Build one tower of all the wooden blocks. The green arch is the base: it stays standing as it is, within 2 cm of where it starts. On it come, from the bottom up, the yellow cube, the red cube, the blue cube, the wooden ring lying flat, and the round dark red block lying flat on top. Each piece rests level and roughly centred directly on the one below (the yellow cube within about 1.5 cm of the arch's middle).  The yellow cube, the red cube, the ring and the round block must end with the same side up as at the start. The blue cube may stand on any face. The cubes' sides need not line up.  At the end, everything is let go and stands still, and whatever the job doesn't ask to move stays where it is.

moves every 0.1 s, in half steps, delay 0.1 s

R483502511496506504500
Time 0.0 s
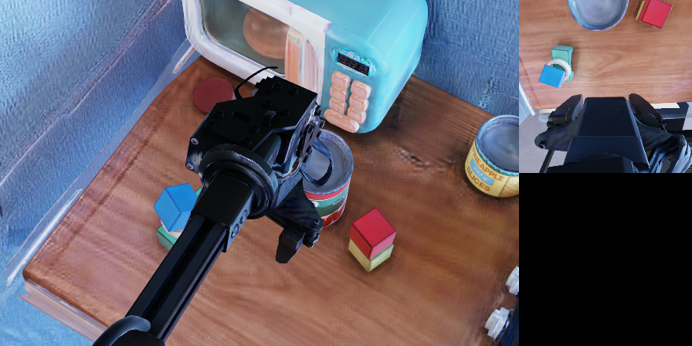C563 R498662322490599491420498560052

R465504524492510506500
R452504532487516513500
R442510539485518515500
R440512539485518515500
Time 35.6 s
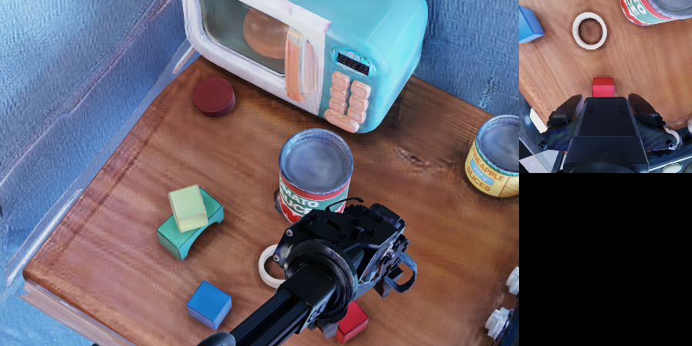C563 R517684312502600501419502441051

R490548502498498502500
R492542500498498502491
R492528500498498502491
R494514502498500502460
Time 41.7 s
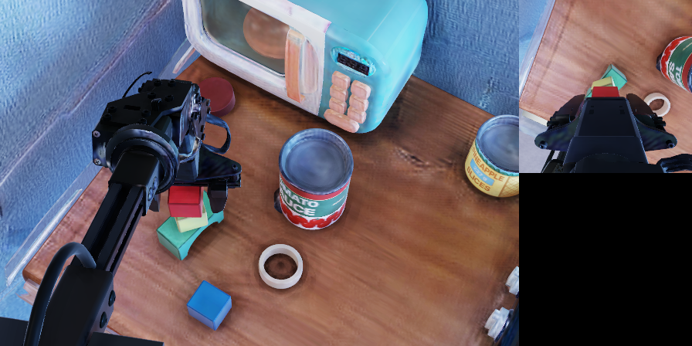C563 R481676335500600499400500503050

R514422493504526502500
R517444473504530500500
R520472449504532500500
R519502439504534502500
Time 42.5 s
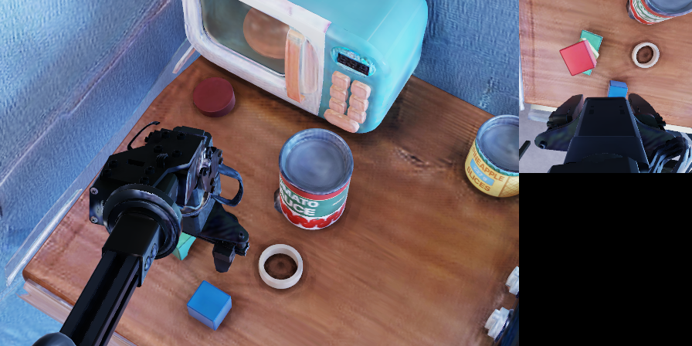C563 R484673321500600501410500543051

R511524479500516502500
R509524486500514500500
R507522488500512500500
R507520490498510502500
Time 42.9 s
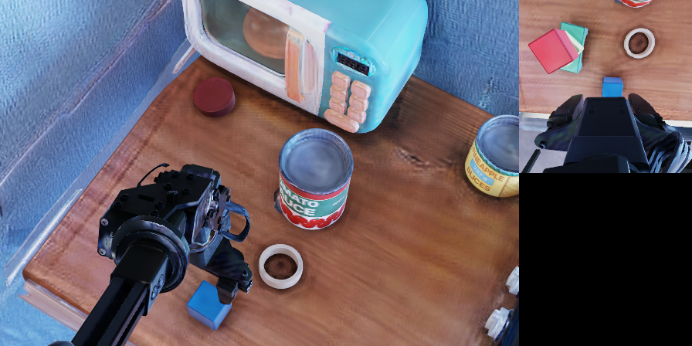C563 R485677318501600502413499549051

R508516492498510502500
R507518490498508502500
R506516492498508500500
R506512494498506500500
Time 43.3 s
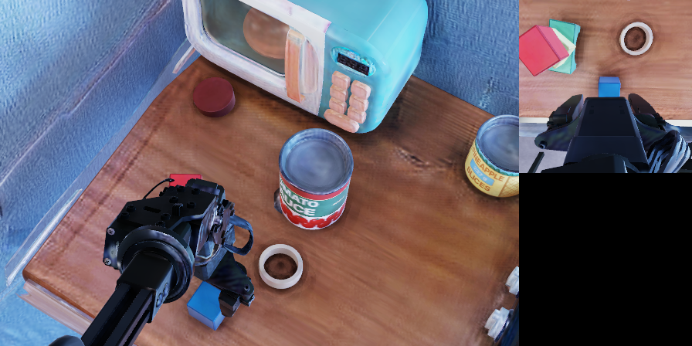C563 R486681316500600501416500554051

R504512496
R504512498
R504510496
R504506498
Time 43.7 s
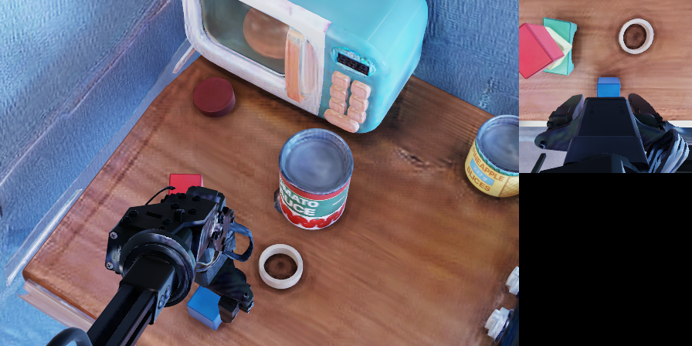C563 R486682316500600501416500554051

R504502498
R504502500
R504500500
R504502498
R504502500
hold
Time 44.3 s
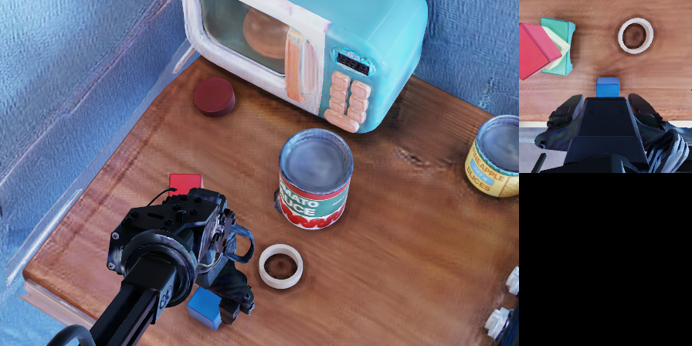C563 R486683316500600501416500554051

hold
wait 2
R502522498498496500500
R504542498500492498500
R502548494498494498492
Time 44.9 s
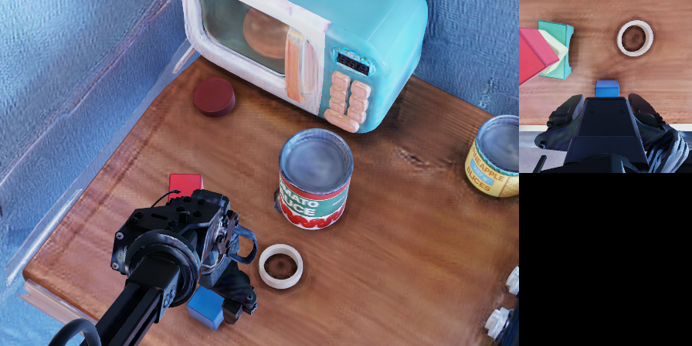C563 R486685316501600502416499555051

R498544492496498500492
R500524496498498500460
R500508498498498500460
R500502498498498500470
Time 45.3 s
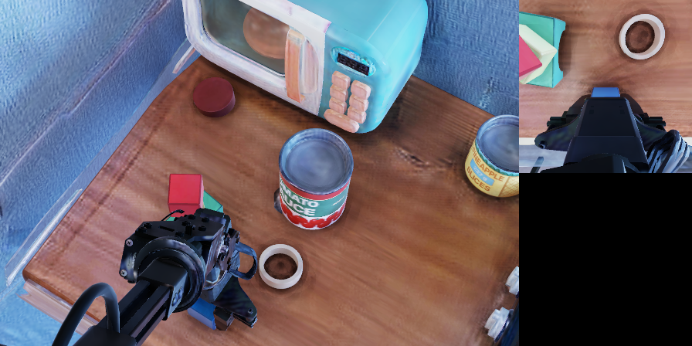C563 R486692316500600501416500554030

R500500498498498500471
R500500498500500500471
R498488504502498500490
R494474510502494498490
R496448510502486498490
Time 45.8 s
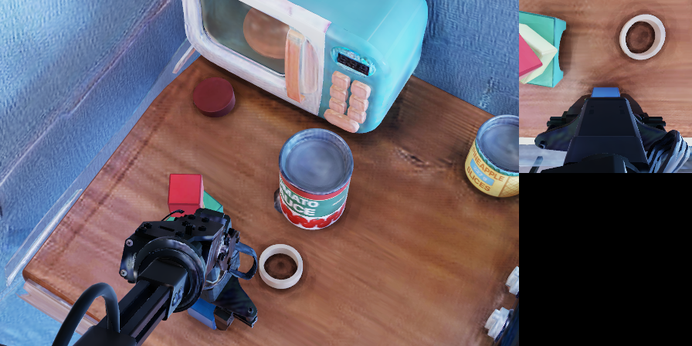C563 R486692315500600500415500553030

R496426510502476498490
R499410520506470498490
R497406526506468498490
R490416537504468498490
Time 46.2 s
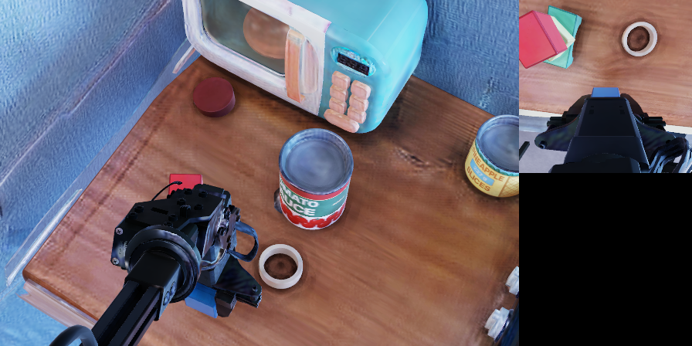C563 R486677316500600498407501537030

R484426545502466500490
R481446557502468500490
R479466559502474500490
R478480551500476500490
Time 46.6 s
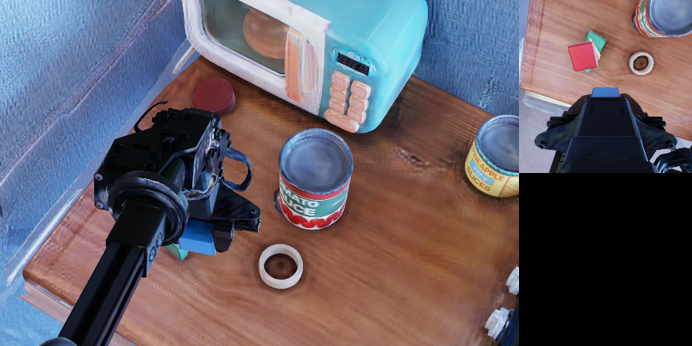C563 R485666325501600500402501519030

R480498539498482500490
R484506533500486500490
R485508527498488500490
R487506521498490500490
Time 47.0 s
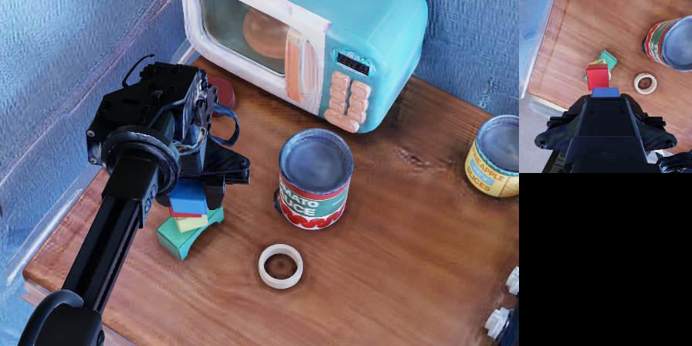C563 R483666333501600500400501507030

R489504517500492500490
R491502514500494500490
R490506508
R492510502
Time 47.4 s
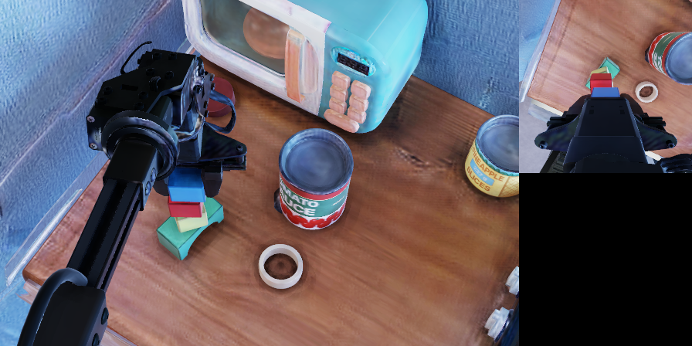C563 R482667335501600500400501505030

R492512500
R492508500
R492504502
R492500502
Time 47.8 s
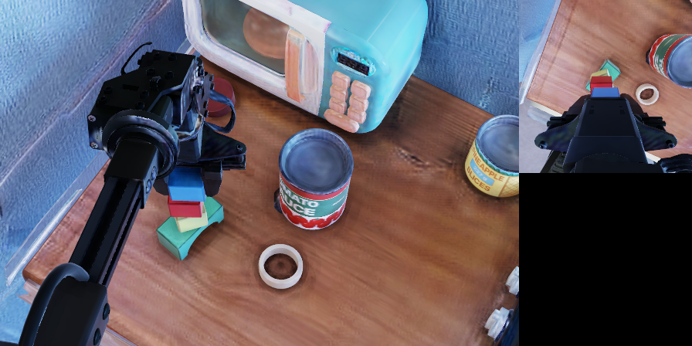C563 R482668336501600500400501504030

R492500500
R492500500
R492500500
R496500500
hold
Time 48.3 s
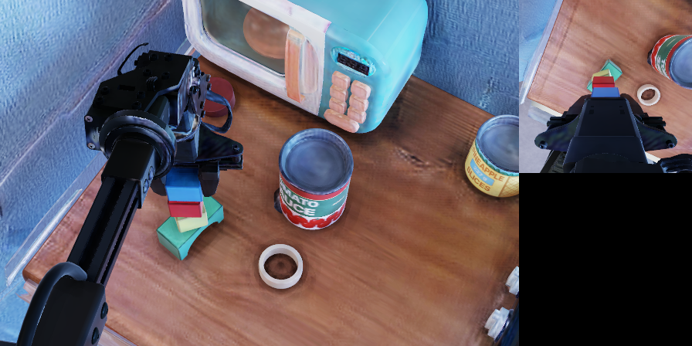C563 R482668336501600500400501504030

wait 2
R498502502
R496506502
R498508500
R498508500
R498506500
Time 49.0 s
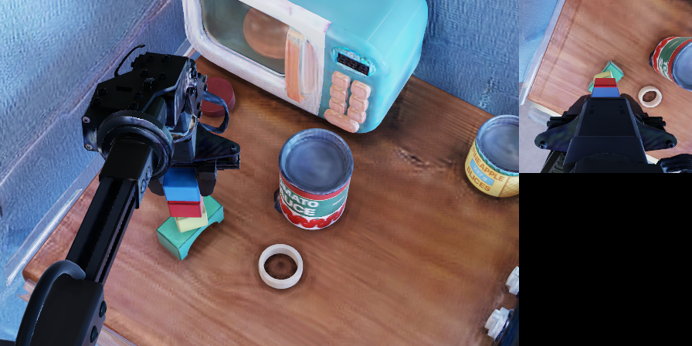C563 R481669336501600501400501503030

R502504500
R502504500500500500514
R500502500500498500514
R500502498500500500512
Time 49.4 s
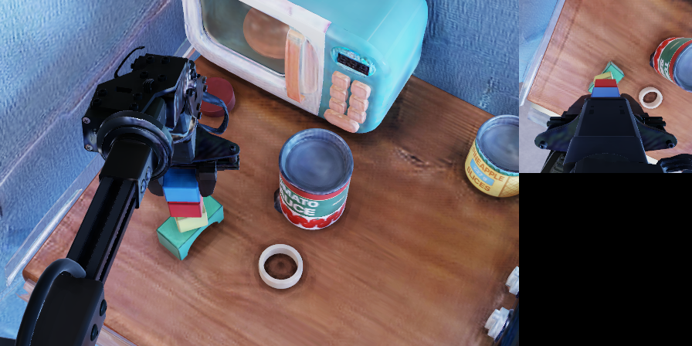C563 R481669337501600501400501502041

hold
hold
hold
hold
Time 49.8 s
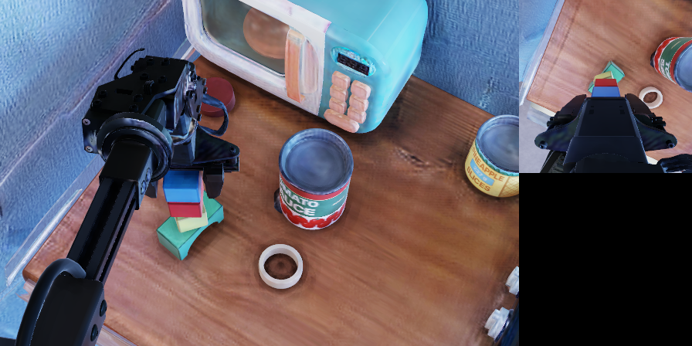C563 R481670336501600500400501502043

R498474502502500502509
R496448504504500502509
R514434497504502502505
R532424494508504500500
R551454481508506500500
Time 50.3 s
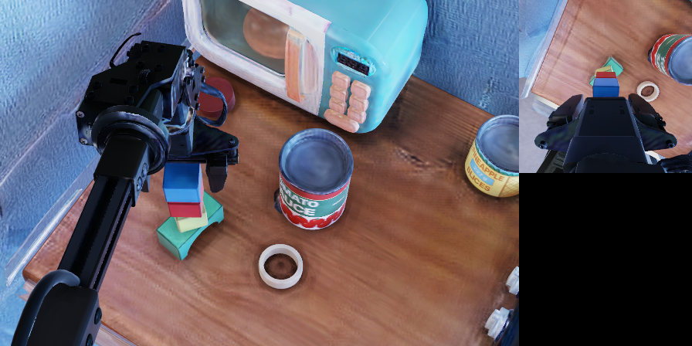C563 R481661335501600500400501501051

R569486471508506500500
R576500466508506502500
R553502475506506502500
R549514478506508502500
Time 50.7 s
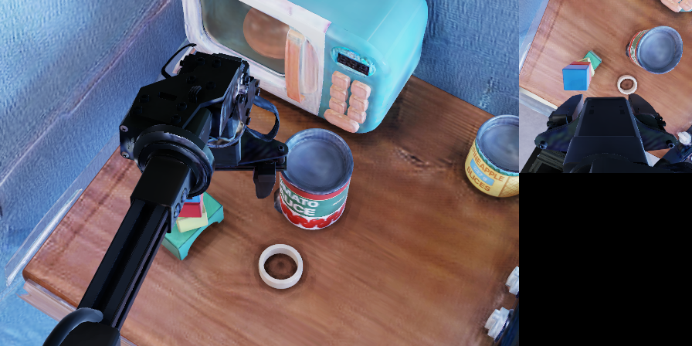C563 R492660331501600504400501501051

R553528475506504502500
R561536469504506502500
R543522478502508502500
R521536489502508502500
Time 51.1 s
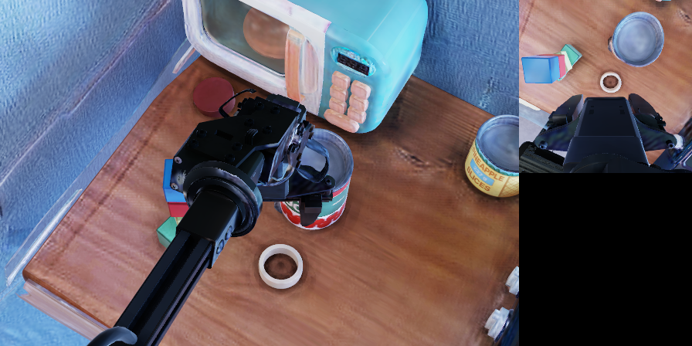C563 R501665327502600508400502501051

R508558498504504502500
R504566494502502504500
R504542494
R506530494
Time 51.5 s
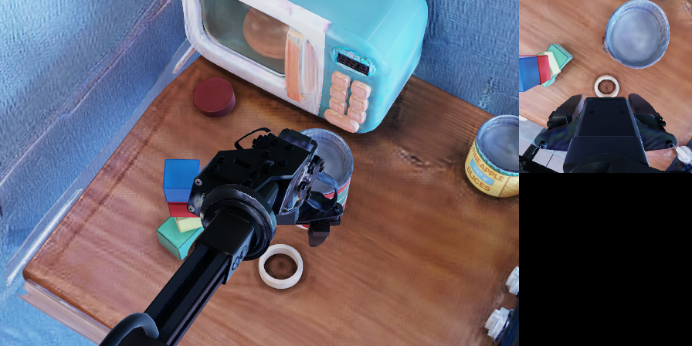C563 R502675327501599511400501502051

R504532498
R502536496
R502532496
R502524496
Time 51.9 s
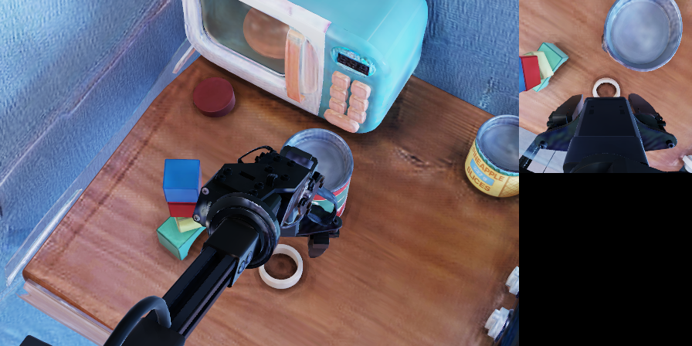C563 R502680327502599511400501502051

R502520496
R502516498
R504516498
R504516496
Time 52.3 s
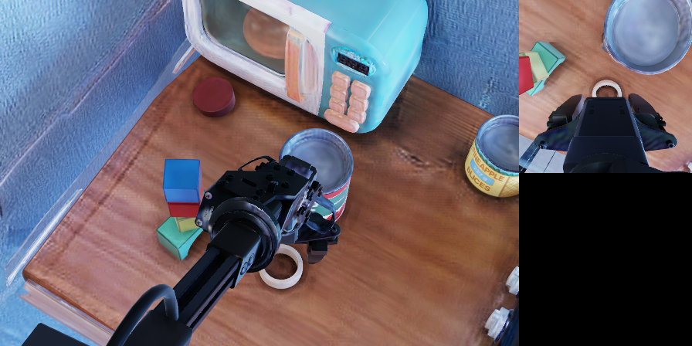C563 R502684327501599511400501502051

R504518496
R504512496
R504504496
R504502498
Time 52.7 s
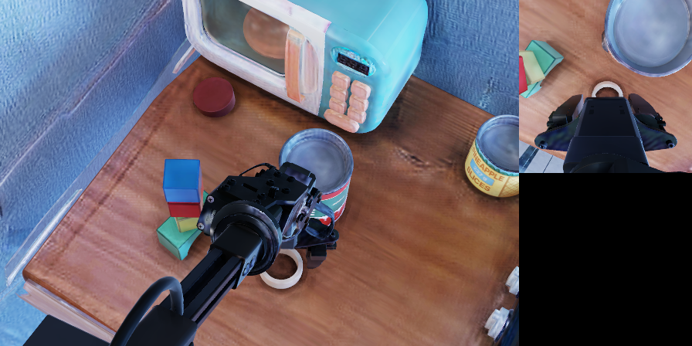C563 R502687326501599510400501502051

hold
R504500498
R504500498
R504502498
hold
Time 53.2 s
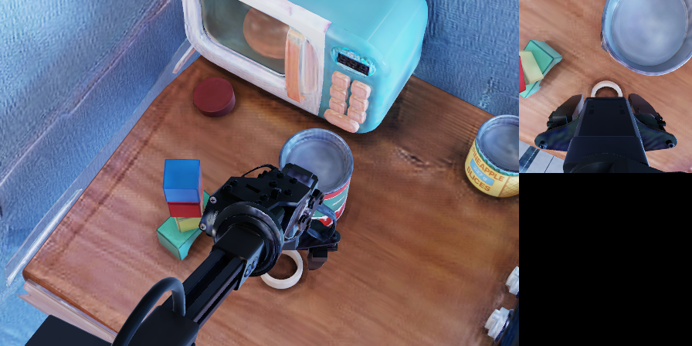C563 R502687326501599511400500503051

hold
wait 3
R500514500
R500528498
R500532496
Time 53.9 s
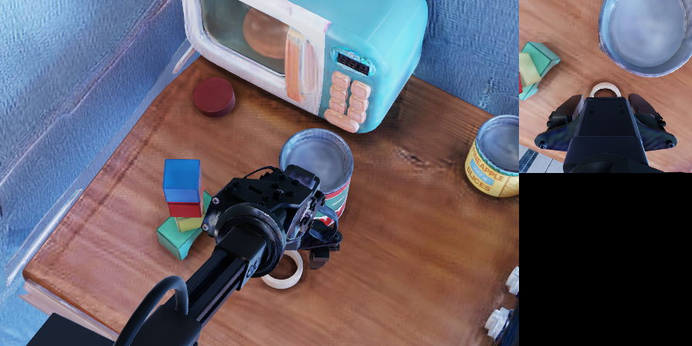C563 R503689326501599512400501503051

R500530494
R500518496498500500460
R500508498498502500460
R500500500500500500460
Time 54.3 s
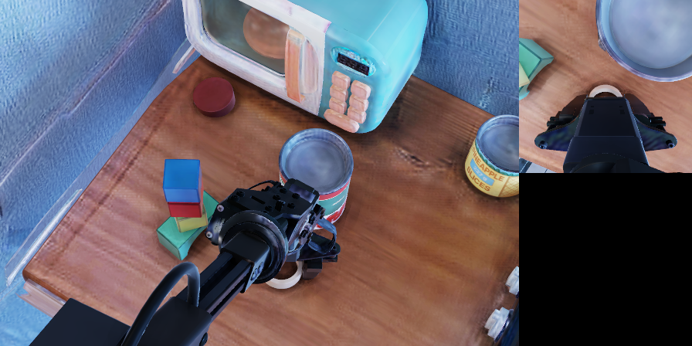C563 R503693326501599511400500503040

R500500498498500500460
R500500500498500500461
R498488504500498498490
R496472510
R494442508
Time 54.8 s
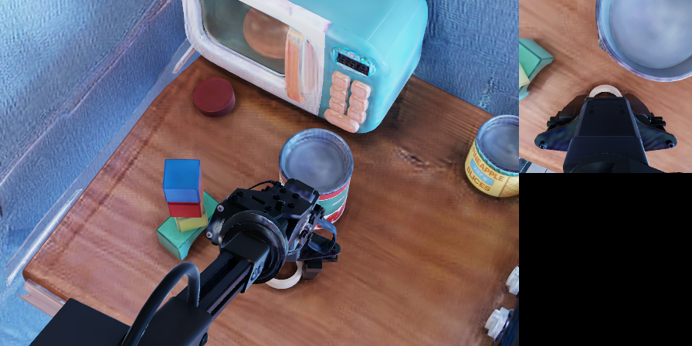C563 R502693325500600510400500503040

R496414506
R495390512506498496490
R487382517506498494490
R469386524504498496490
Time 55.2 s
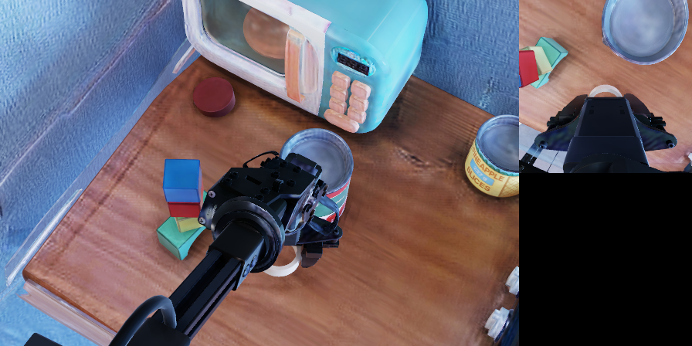C563 R501676325499600508400499505040

R453392528504496496490
R442418533506496496490
R438442533506496496490
R439458529502494498490
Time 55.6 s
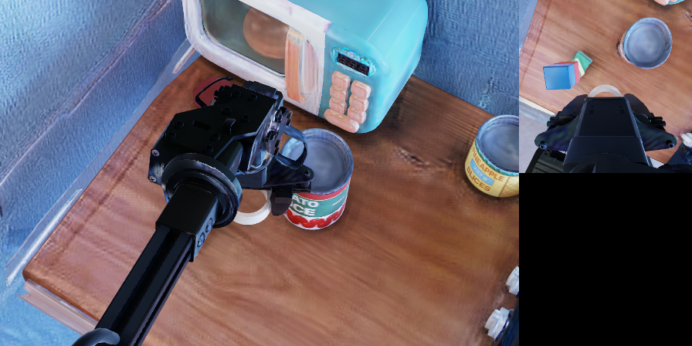C563 R492661331500599510400499507040

R459468520502494498490
R467490516502494496490
R469506516
R471508515
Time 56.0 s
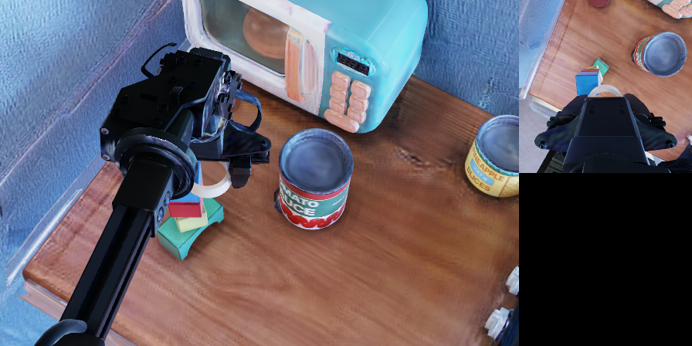C563 R486658334500599510400500505040

R475508515
R481508513
R485504513
R488500509
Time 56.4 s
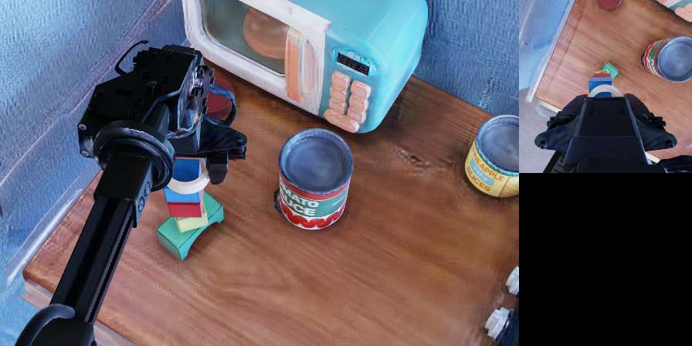C563 R482660336500600510400500504040

R494502504
R496506500500498498490
R498510498
R498510498
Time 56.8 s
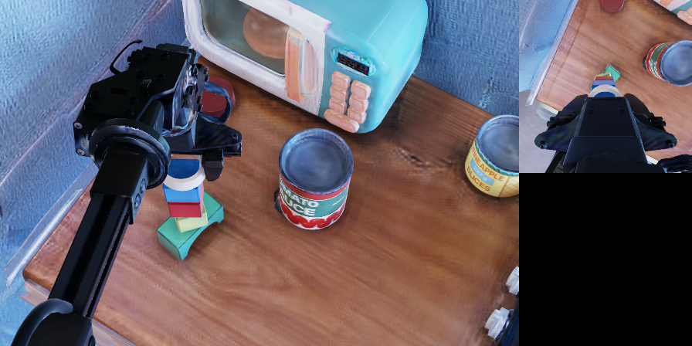C563 R482661337500599511400500504040

R496506498
hold
hold
hold
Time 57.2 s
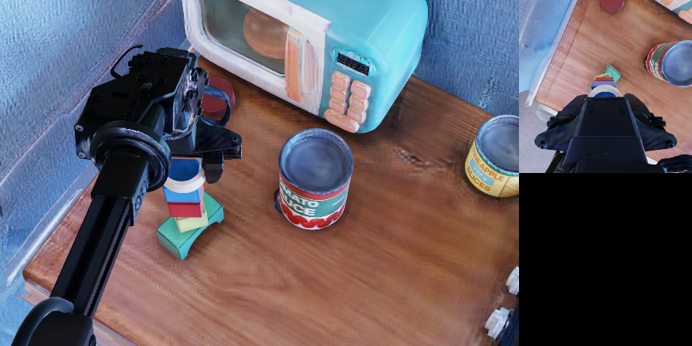C563 R482662336500599511400500504040

hold
R496500502
R494506502
R496508502
R498506502
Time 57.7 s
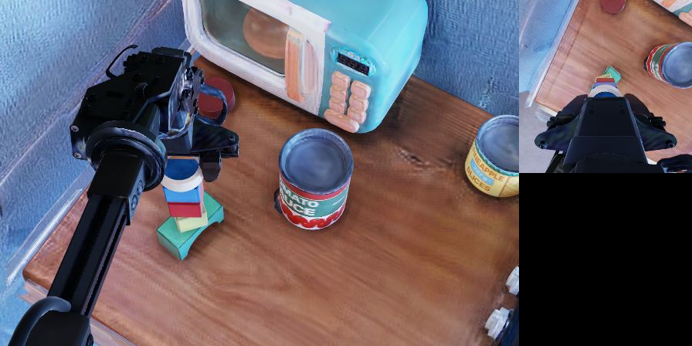C563 R481662337501599512400501503040

R498506500498500502490
R496504500
R496504500498500502514
R498500500500498502512
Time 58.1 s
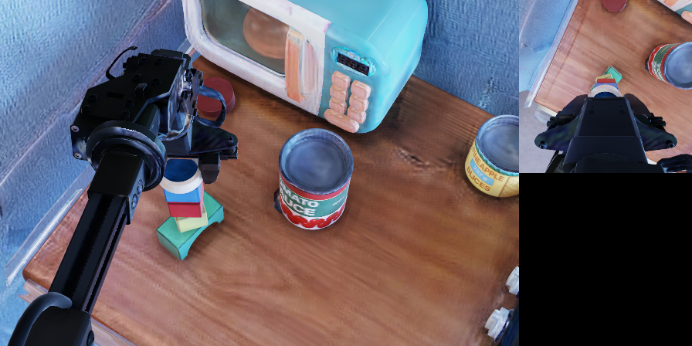C563 R481663337501599511400500503041

R498500500500500502510
hold
hold
hold
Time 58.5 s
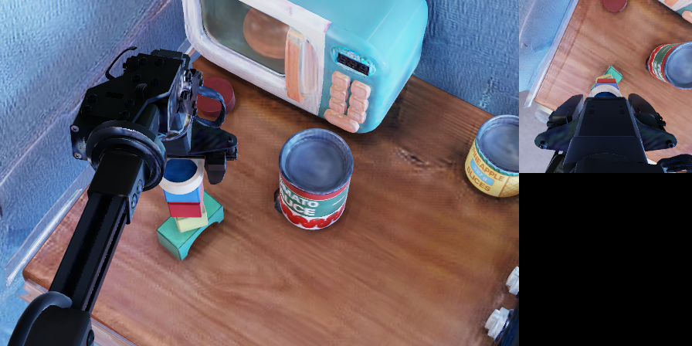C563 R481663337501599511400500503051

hold
R500476502502500500500
R500452504
R503450522506500500500
R504456546510500500500
R507490558510500500500
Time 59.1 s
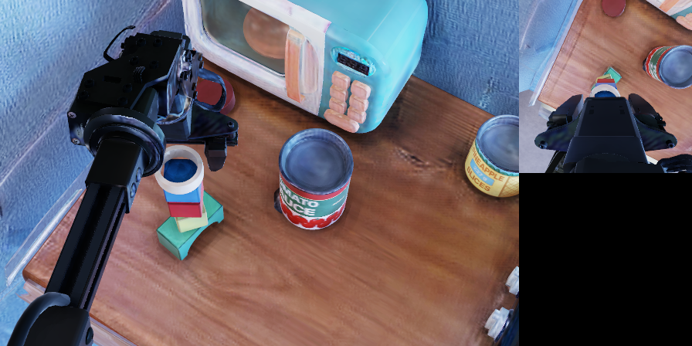C563 R481657339501599512400501503051

R507524564510500502500
R505542564508500502500
R504526540
R508528538506502502500
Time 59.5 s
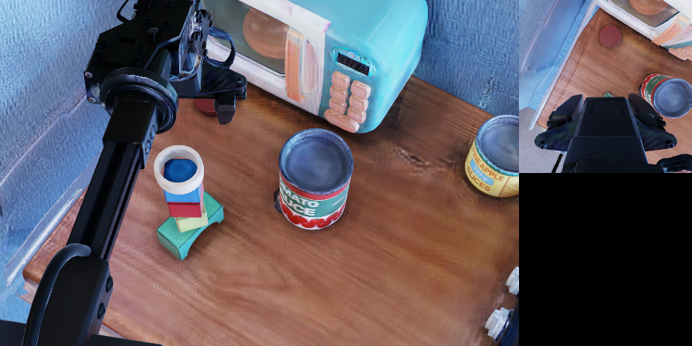C563 R483660350501598517400501504051

R512538547508502502500
R517550555508502502500
R514534533
R510534532506502500500
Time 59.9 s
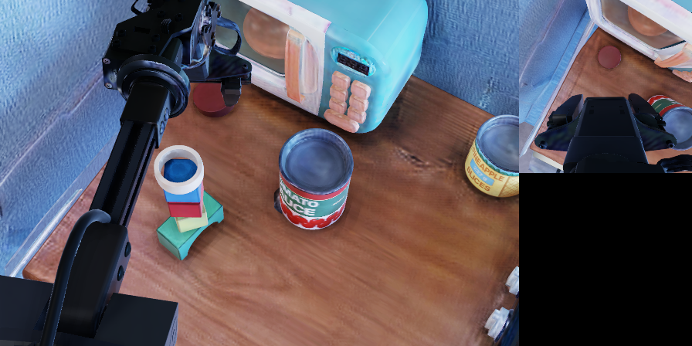C563 R484668359501598522400500503051

R510540544510502500500
R510548548508502502500
R507538530
R507532524504500502500
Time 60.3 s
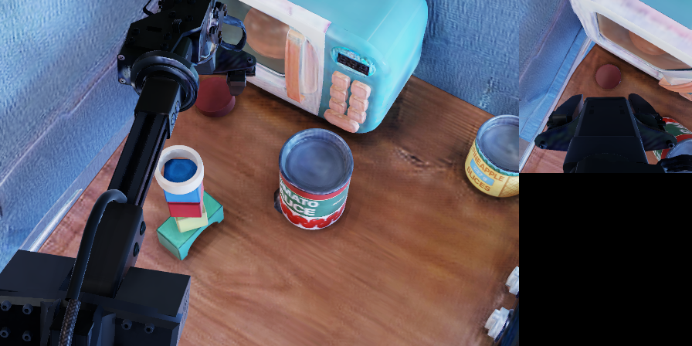C563 R484677367501597526400500504051

R507526526506502500500
R509526524504502500500
R507524520
R507518516504502500500
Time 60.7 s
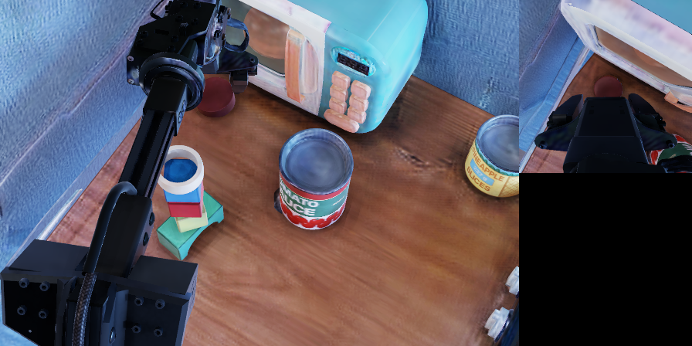C563 R485681371501596528400500503051

R507512514
R507508512
R506508506
R504508500
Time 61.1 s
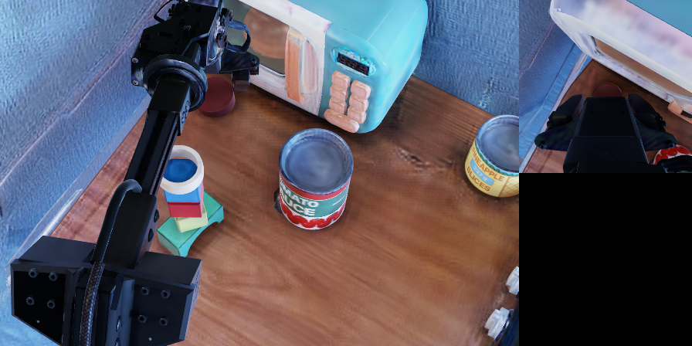C563 R485684373501596529400501503051

R506510498
R504508498500502502500
R504506498
R504502500
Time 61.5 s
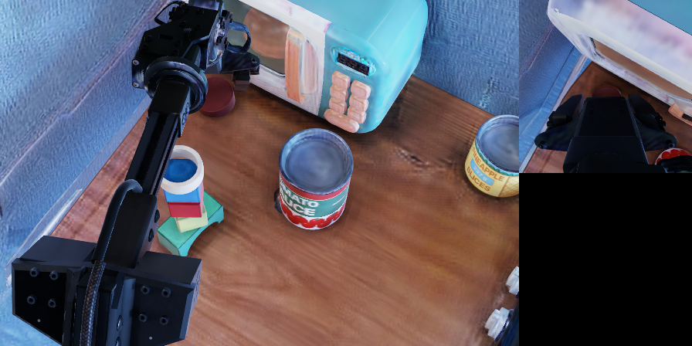C563 R485685373502595531400501503051

R504502498
R504500498
R504500500
R506500500
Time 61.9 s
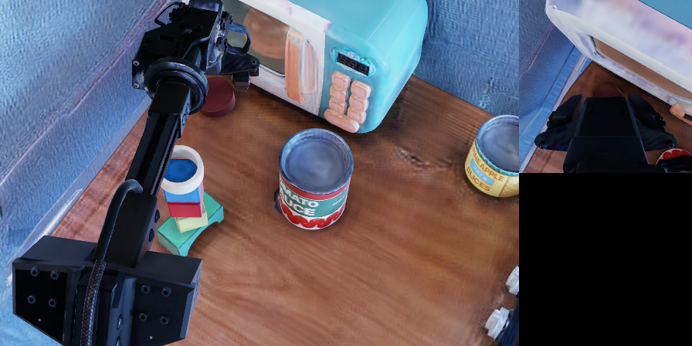C563 R485685373501595530400500503051

R504498500
R504498500
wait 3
R500516500
R500534498
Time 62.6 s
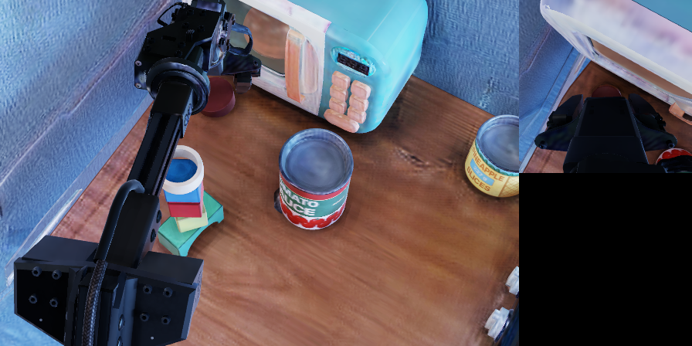C563 R486685373501595531400500504051

R502540498498498498500
R504540494
R502524498500498496460
R502508500500498498460
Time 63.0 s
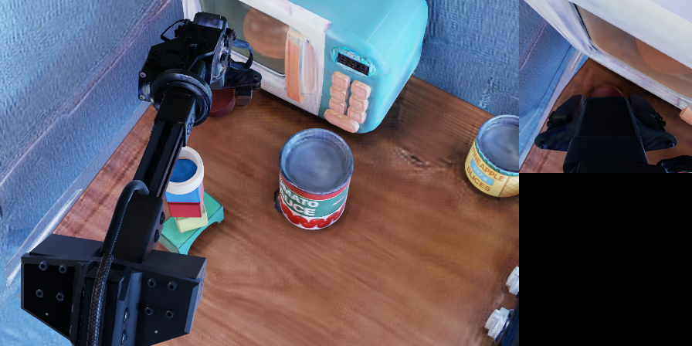C563 R486692373501595530400500504042

R500504500500500498460
R502502498500500498460
R500502498500498500460
R500486502
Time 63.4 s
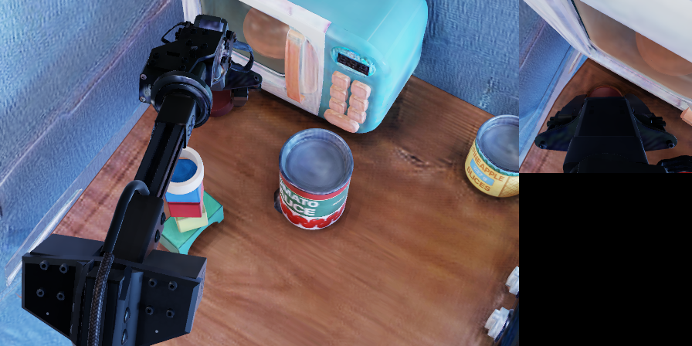C563 R486692373501595531400500504042

R502468506502500498490
R502442498
R499426488498498500490
R497396482
R497388472
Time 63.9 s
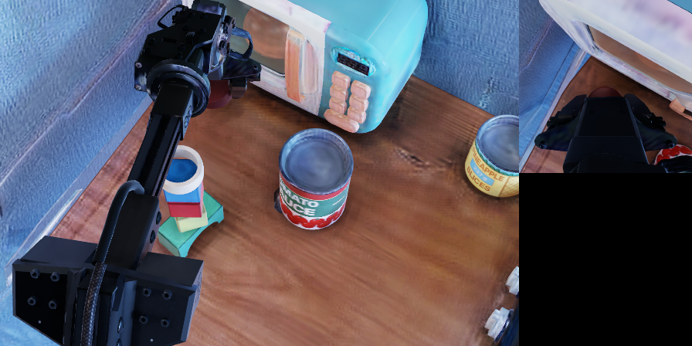C563 R485681371501596529400500503042

R492390454
R489396442504500500490
R489408430506500500490
R488418424508500500490
